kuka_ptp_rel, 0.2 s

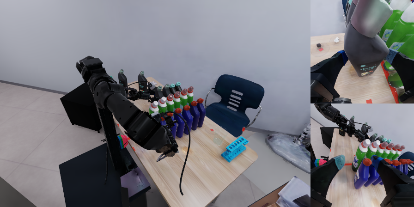R joints -27 96 -29 95 22 11 72, 189 -178 276, 33 94 -11, 90 -28 33, 57. L joints -18 -30 46 82 -41 23 4, 406 96 156, 91 -20 -35, -21 -98 2, 76. Camera -120 -639 784, 44 66 -60, 83 -55 0

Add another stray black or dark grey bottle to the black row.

R: GRIP(58.0)
L: PTP_REL {A1 1.13, A2 1.61, A3 -2.01, A4 -1.75, A5 2.03, A6 -1.74, A7 -0.38}
L: GRIP(36.1)
